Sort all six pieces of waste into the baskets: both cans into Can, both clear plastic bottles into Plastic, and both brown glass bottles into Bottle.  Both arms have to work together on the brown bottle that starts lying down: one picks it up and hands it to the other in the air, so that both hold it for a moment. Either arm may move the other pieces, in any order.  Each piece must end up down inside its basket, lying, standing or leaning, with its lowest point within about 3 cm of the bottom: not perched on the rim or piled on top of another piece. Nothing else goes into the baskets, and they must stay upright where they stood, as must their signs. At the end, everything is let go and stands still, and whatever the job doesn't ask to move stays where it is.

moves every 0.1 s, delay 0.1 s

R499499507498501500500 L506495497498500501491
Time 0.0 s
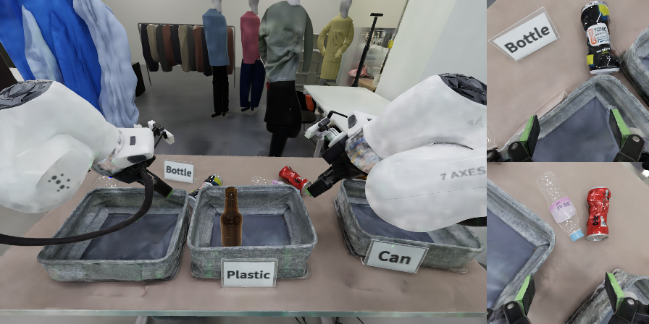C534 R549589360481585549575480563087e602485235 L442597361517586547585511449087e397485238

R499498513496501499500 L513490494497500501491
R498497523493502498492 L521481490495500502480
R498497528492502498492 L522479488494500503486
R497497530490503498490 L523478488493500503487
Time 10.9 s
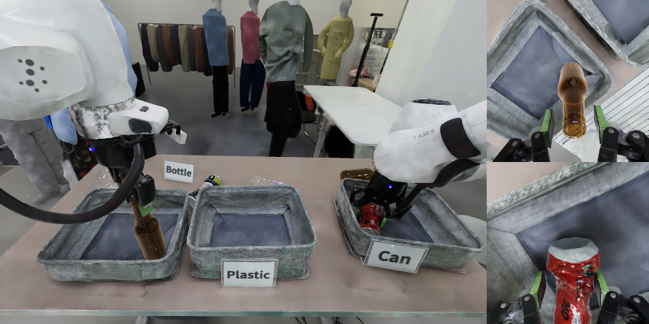C534 R592618355499600499588500453063e601486256 L445581328500600500578500437055e392487224

R500467502500502499500 L497478500
R501457504500503499500 L494473500
R503458512499507499500 L486478500500500501506
R506467518499511500500 L481486500500500501506
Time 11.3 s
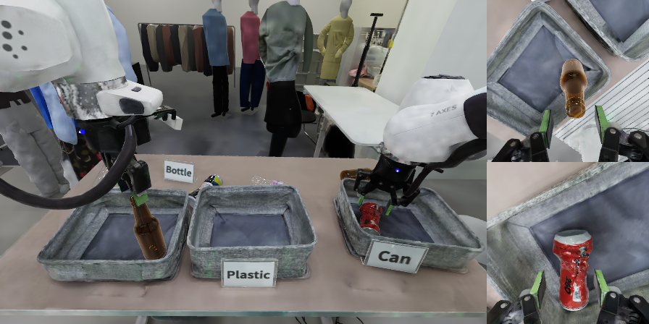C534 R592604356500600500586500449063e602485250 L443573328500600500578500437057e391487222

R505483517499508500500 L484494500
R504489520500508500509 L482494500500500500514
R504490524500511500509 L477495499500500500514
R507492533500512499520 L471495499500500500522
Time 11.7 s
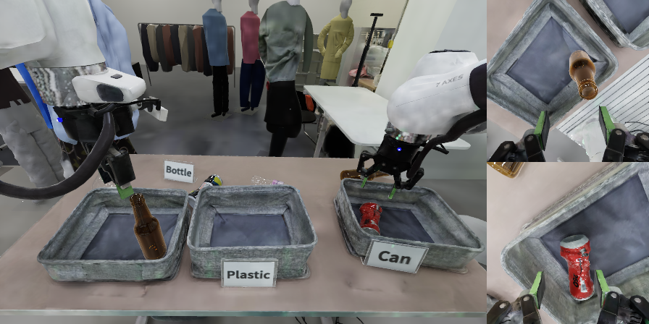C534 R595596363499600500578501438069e602485252 L436569328500600500578500438069e390488219

R507496534499512500512 L471495499500501500513
R507501534499513500513 L474497499500501501511
R508502533499513500500 L473497500
R507505534500513499500 L472498500
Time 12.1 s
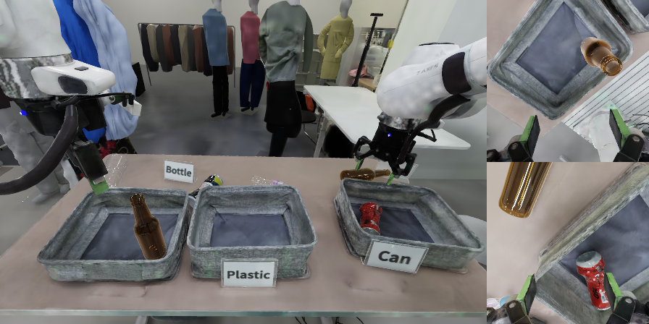C534 R598594377500600500565500424086e601488263 L425567328500600499578500437087e388489215

R506506534500513500500 L472498500
R507508533500512500500 L472498499
R508508533499512500500 L472498499
R507509532499512500500 L472498499
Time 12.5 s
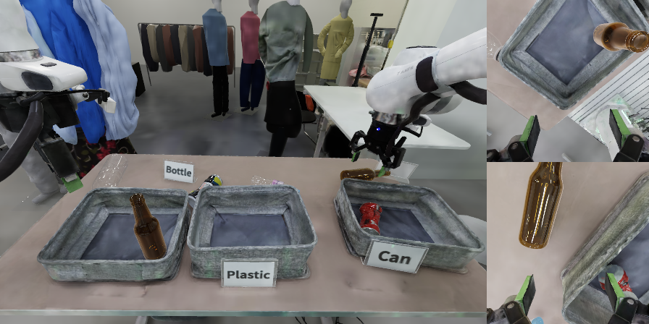C534 R601597390500600500550500414087e600492276 L414566328500600499578500437087e387491212

R505508531500511500500 L474498499
R504505520500507500500 L484500500
R503504516500505500500 L486499500
R503504516500506500500 L485500500
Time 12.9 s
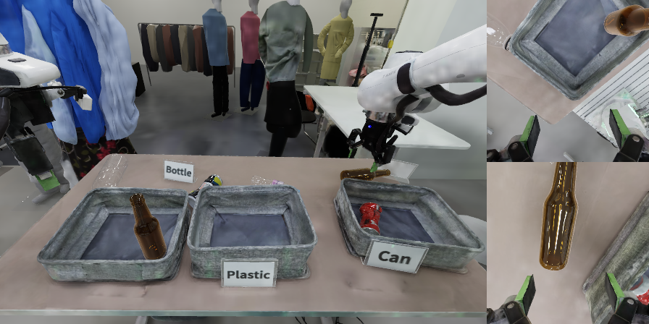C534 R602600400500600500539500408087e599497285 L405565328500600499578500437087e386492210

R504506519500506499500 L482499500
R503506513499503499500 L488499499
R501501508499502500500 L491499499
R502500505 L491499500
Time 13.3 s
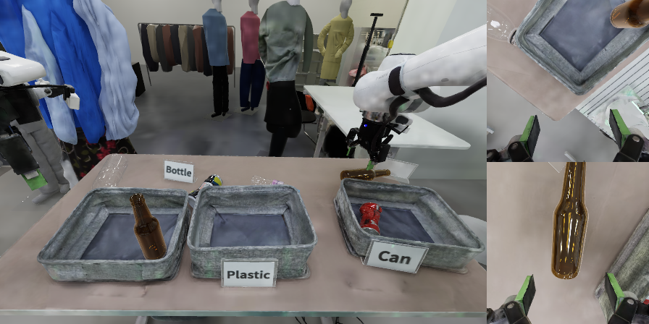C534 R604602405500600500533500406087e599500290 L400565327500600499578500437087e386492209

R502502506500502500500 L490499500
R501503506 L491499500
R501502506 L492500500
R501501506500501500500 L491500500
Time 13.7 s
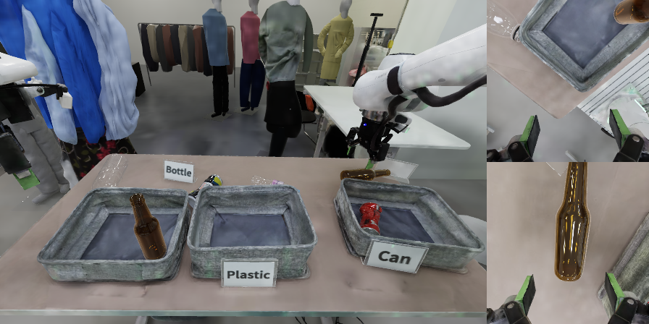C534 R604602407500600500531500405087e599501292 L397565327500600500578500437087e386492208

R501502505 L493499500
R500502503 L496499500
hold
hold
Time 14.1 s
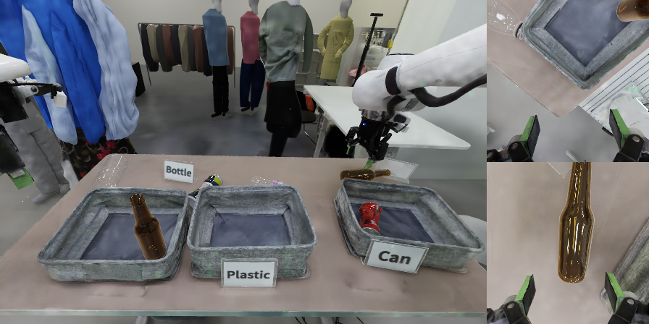C534 R604602408500600500530500405087e599502293 L395564327500600500578500437087e386492208

hold
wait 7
R499507498500503500500
R498514496500505500500
R497524495500507500500
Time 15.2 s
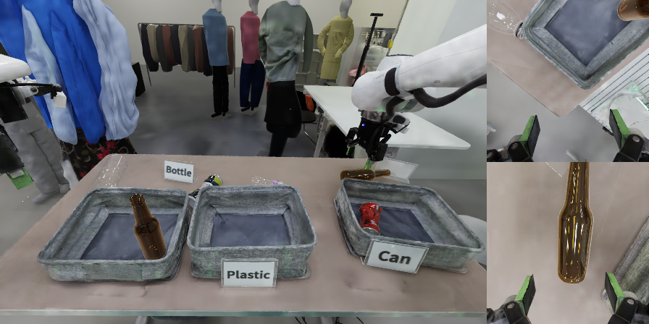C534 R604604408500600499527499404087e599502293 L395564327500600500578500437087e385492208

R497525496501507500500
R498519497501505500500
R499514499
R500512499
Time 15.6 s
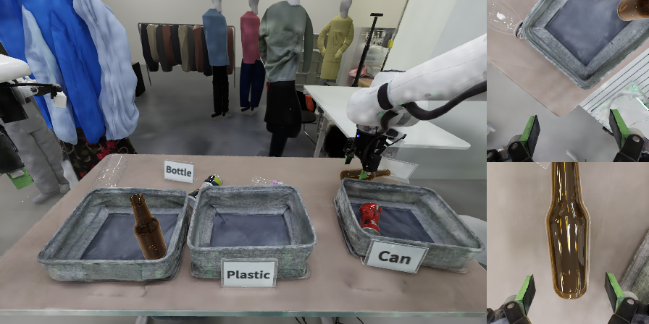C534 R603613406500600500519500402087e598503294 L395564327500600500578500437087e385492208

R500513500
R500512500
R500507500
R500506500
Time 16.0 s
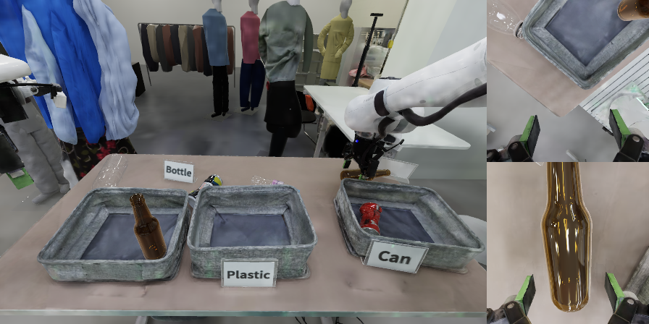C534 R603617406500600500519500402087e598504296 L395564327500600500578500437087e385492208

R500507500
R500509500
R500507500
R499503501500500500460
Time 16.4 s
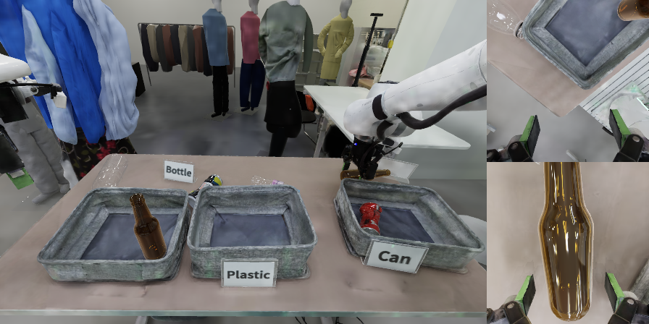C534 R603620406500600500519500402087e597505297 L395564327500600500578500437087e385492208

R499501500500500500460
R499501500500500500460
R500501500500500500460
R500500500500500500460
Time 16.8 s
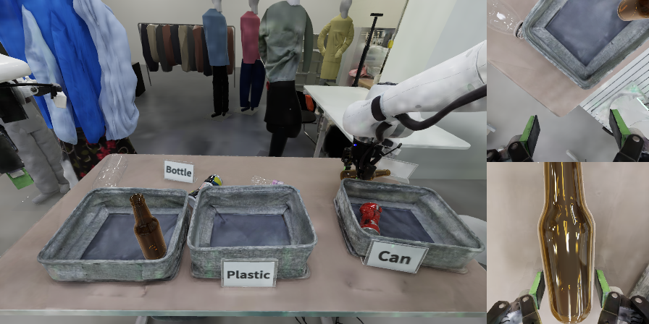C534 R603621406500600499519499402061e597506297 L395564327500600500578500437087e385492208

R500500500500500500460
R500500500500500500460
R500500500500500500460
R500490500500500500460 L506500503501497499500
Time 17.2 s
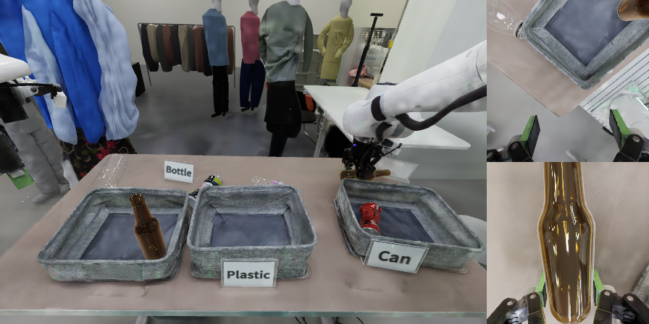C534 R603621406500600499519499402054e597505297 L395564327500600500578500437087e385492208

R500481500 L512500505502495498500
R498468498 L519501507503494498500
R496463496499499500490 L520500506503493498500
R495466496499498500490 L518500506502494498500
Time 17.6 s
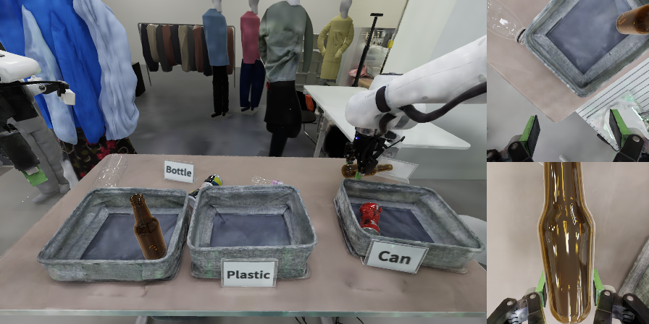C534 R602612406500600500519500402054e598503294 L399565330502600503582500443087e386492209

R489469494498491501490 L520500507502492497500
R483472492496485503490 L524500510503490496500
R487481494497490503490 L518500507503494497500
R485484494497489503490 L517500506503493497500
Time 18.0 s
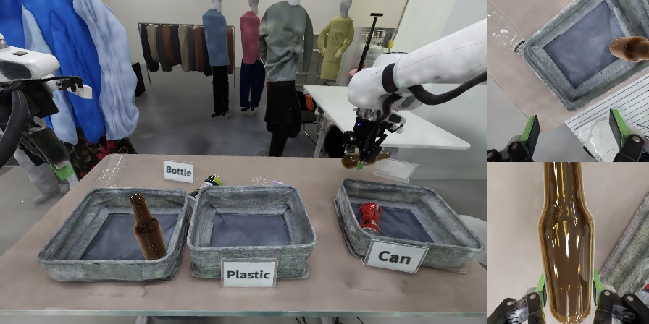C534 R597600404498600496532497405054e597500290 L408564333505600507588499453087e387491210

R481487490497485504490 L520499508503490496500
R470483487496482506490 L527499510504488495500
R472483487496482506490 L528501509503488495500
R475491488496483506490 L526501510504488494500
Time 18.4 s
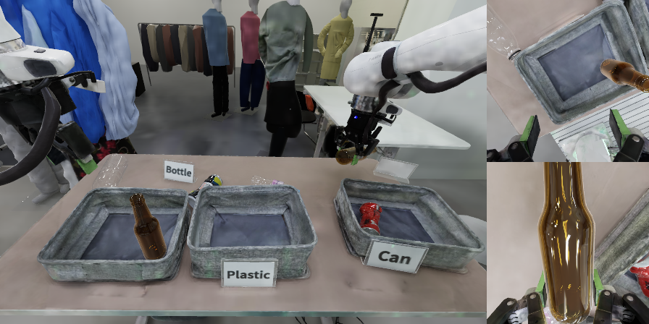C534 R588595400493599490552495415054e597499289 L417564336510599513594495466087e388491210

R473494489497483506490 L527500510504488494500
R473493490498483507490 L527500511504487494500
R474493489497483507490 L526500510503487493500
R476493489497483507490 L526501511503487493500
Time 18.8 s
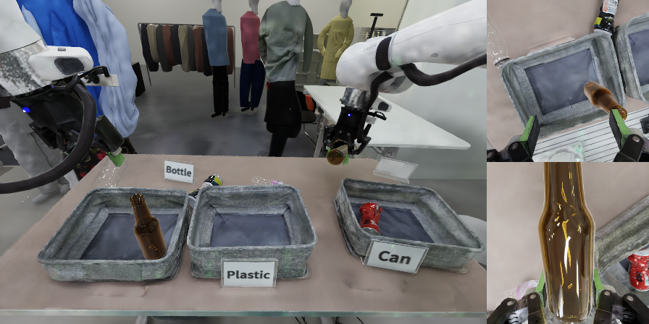C534 R576592395487598483572498431054e596499289 L427564341515597521598488484087e390491211

R475493489497483507490 L525500510503488493500
R474494490498483508490 L526500510503488493500
R475493490498483508490 L526500510502488492500
R476493490499483509490 L525501510502488492500
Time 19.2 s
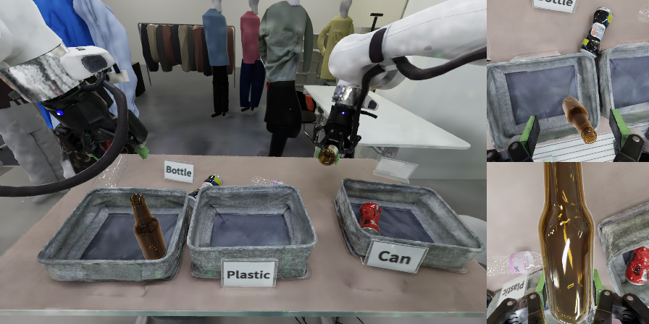C534 R566590390482596476587504452054e595500290 L438564345521594528598478501087e392490212

R476494490499483509490 L525501511502488492500
R476494490499484509490 L526500510502488492500
R476494490499484509490 L526500510502488492500
R475494490499484509490 L526500510502488491500
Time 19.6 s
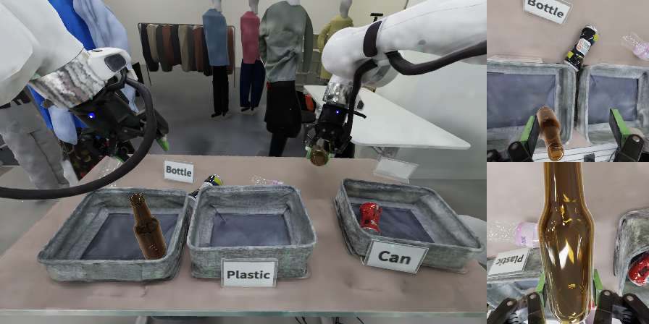C534 R556587386477593470595515474054e594501291 L448564349526590534593466518087e394489215

R476494490499484510490 L526500511502488491500
R475493490499484510490 L526501511501489491500
R476493491500484511490 L526500511501489491500
R475493490500484511490 L526499511501489490500
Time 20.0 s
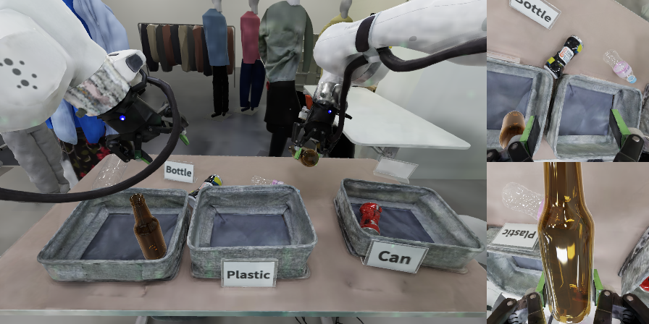C534 R545585382472589463596529497054e593502293 L459564354531586541583454532087e397488219

R475494489500485511490 L527499511501489490500
R475494489500485511490 L527500510501490490500
R474493490501485511490 L527500512501490491500
R473492490501486512490 L526500511500491491500
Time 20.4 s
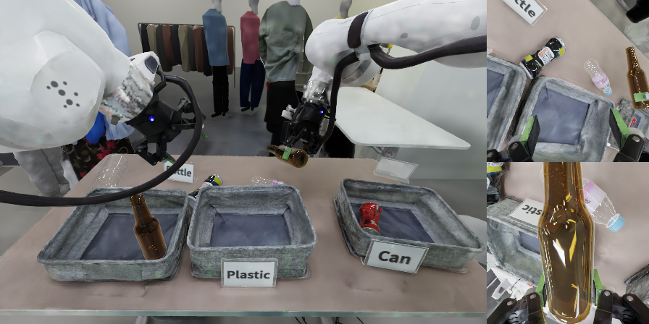C534 R535583377468584457588544519054e592504294 L470564358536580548570443544087e400487224

R473493489501486512490 L527499511500491491500
R473493488501486512490 L526499512500491491500
R473493489502486512490 L526500512501491491500
R471492489502486513490 L524500511500493492500
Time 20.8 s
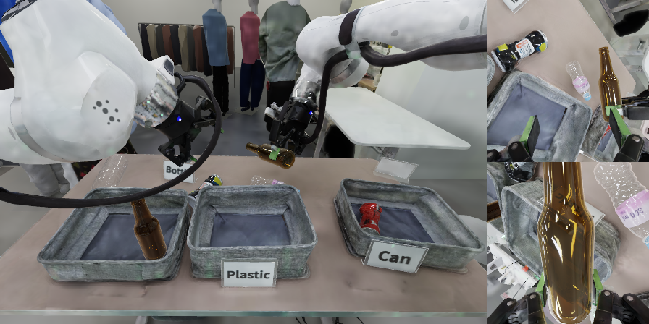C534 R523581372463579451573557537054e591505296 L481564362540575553555435552087e403486231

R473493489501487512490 L520500510500494493500
R482496493500492508490 L512499507500497496500
R486496495501494506490 L507499504500498498500
R487495494502494506490 L504500503500498498500
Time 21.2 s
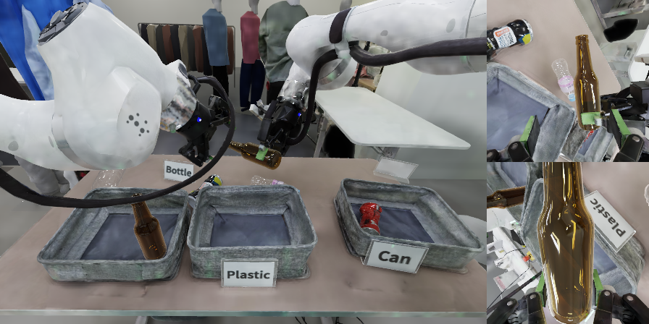C534 R514579368460575447558566548054e590507298 L488564365542572556546430555087e406485236

R485495493501495506490 L505500503
R488497495501496505490 L505501503500499499500
R492498498500497504490 L503500503
R492498498500497503490 L501499502
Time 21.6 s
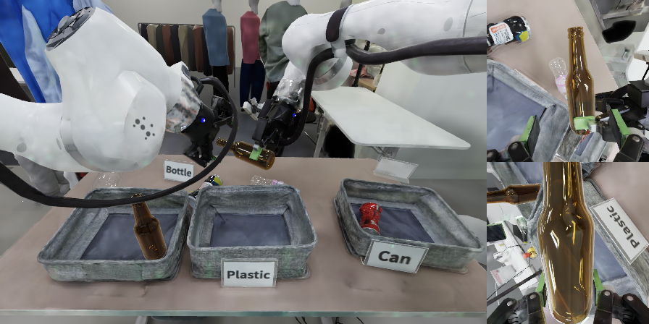C534 R509577366458572445550569553054e589508298 L490564366543571556543429556087e407485238

R492497497500497503490
R493498497501498503490
R493497497501498503490
R494498497501498503490
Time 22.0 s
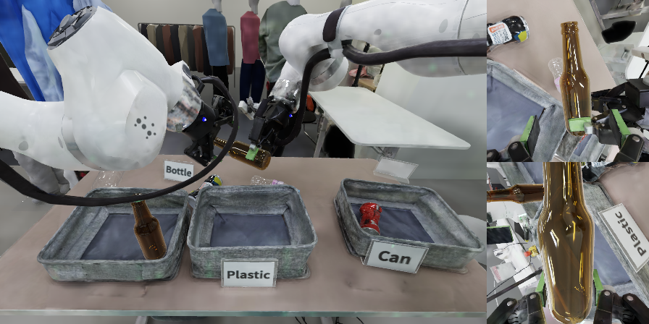C534 R506577365457571444545570555054e588508299 L490564366543571556543429556087e407485238

R496499497
hold
hold
hold
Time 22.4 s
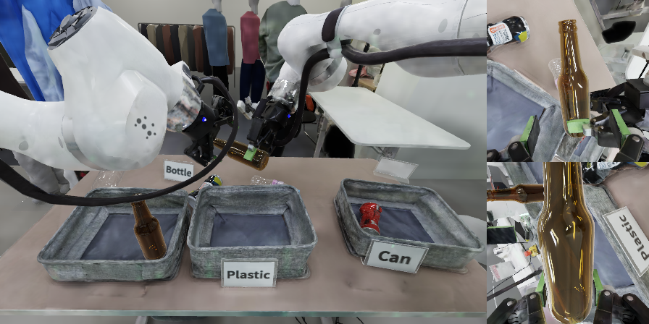C534 R505577365457571444543571556054e588508299 L490564366542571556543430556087e407486239

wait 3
L503504505
L505510510500500499500
L509516516
L510518517
L509512512
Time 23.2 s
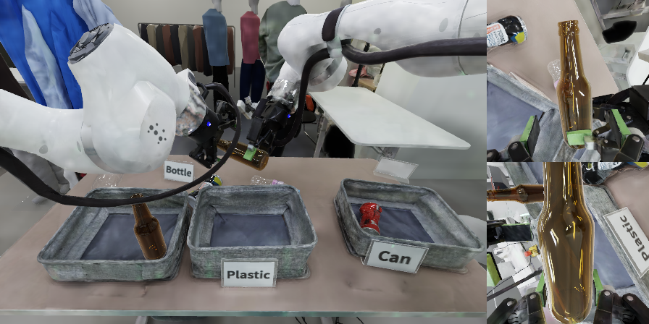C534 R505576364457571444543571556054e588508299 L492568370543571556543430557087e408486245

L506508510
L505508508
L506509508
L505508507
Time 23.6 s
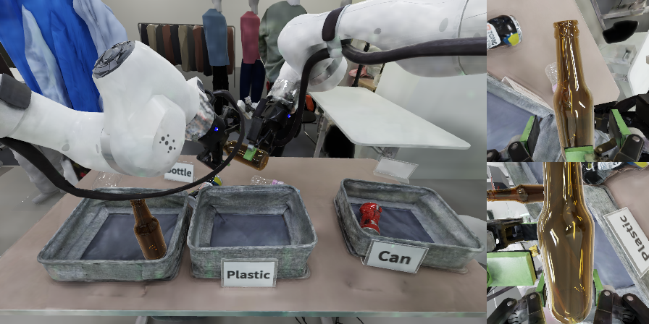C534 R505576364457571444543571556054e588508299 L495573374543571556543430557087e410487252

L504504505
L503504503
L504505504
L504506505
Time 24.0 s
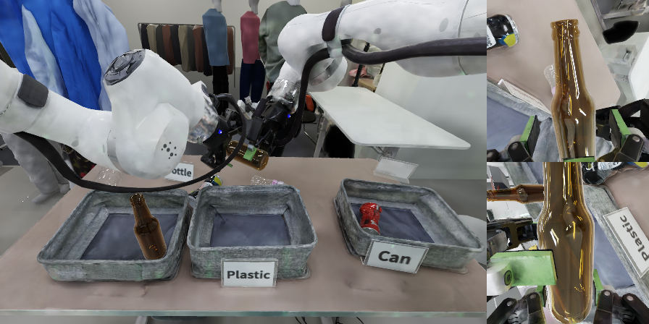C534 R505576364457571444543571556054e588508299 L496575376543571556543430557087e410487256

L503504504
L501502502500499499460
L501501501500499499460
L501501500500500500460
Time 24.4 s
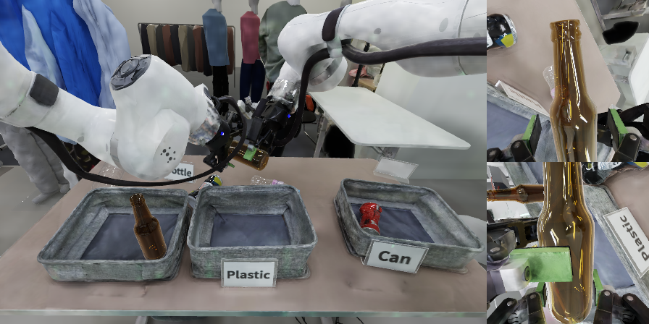C534 R505576364457571444543571556054e588508299 L497576377543571556542429557079e410488259

L501501500500500500460
L501500500500500500460
L501500500500500500460
L501500500500500500460
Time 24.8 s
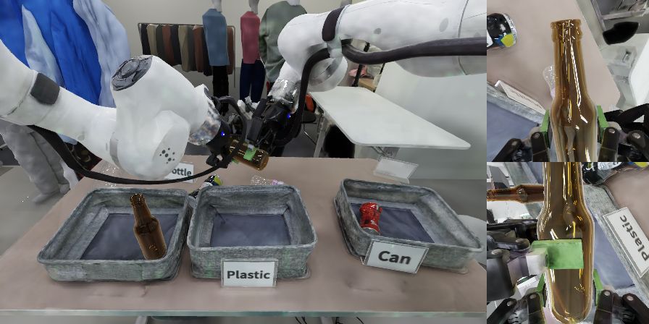C534 R505576364457571444543571556054e588508299 L497576377543571556542429557054e410488259

L501500500500501500460
R500499500500500500533 L501500500500501500460
R500499500500500500533
R500499500500500500533
